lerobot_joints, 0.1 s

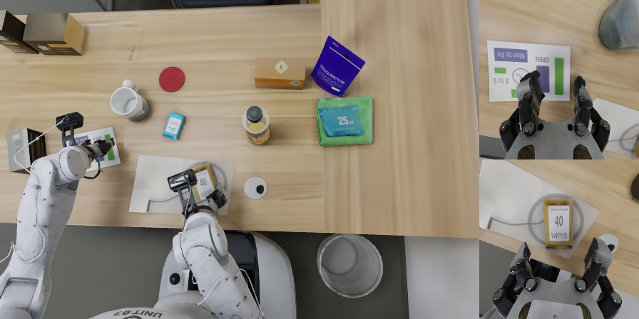R joints -95 -95 56 -116 -106 7 78, 325 -7 82, 47 19 -86, 37 -93 0, 110. L joints 69 -64 -74 -86 60 27 -65, 485 347 42, 43 11 -90, 27 -96 1, 60. Camera 305 -200 936, 14 10 -98, 1 -99 -10
{"right_j1.pos": -94.8, "right_j2.pos": -94.8, "right_j3.pos": 56.2, "right_j4.pos": -115.6, "right_j5.pos": -105.6, "right_j6.pos": 7.1, "right_j7.pos": 77.8, "right_grip.pos": 92, "left_j1.pos": 68.6, "left_j2.pos": -63.7, "left_j3.pos": -74.3, "left_j4.pos": -85.9, "left_j5.pos": 59.8, "left_j6.pos": 26.8, "left_j7.pos": -65.2, "left_grip.pos": 50}

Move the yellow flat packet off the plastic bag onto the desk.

{"right_j1.pos": -95.5, "right_j2.pos": -95.7, "right_j3.pos": 56.7, "right_j4.pos": -115.6, "right_j5.pos": -106.1, "right_j6.pos": 6.5, "right_j7.pos": 77.6, "right_grip.pos": 91, "left_j1.pos": 68.4, "left_j2.pos": -64.4, "left_j3.pos": -73.8, "left_j4.pos": -84.6, "left_j5.pos": 59.9, "left_j6.pos": 26.8, "left_j7.pos": -64.1, "left_grip.pos": 50}
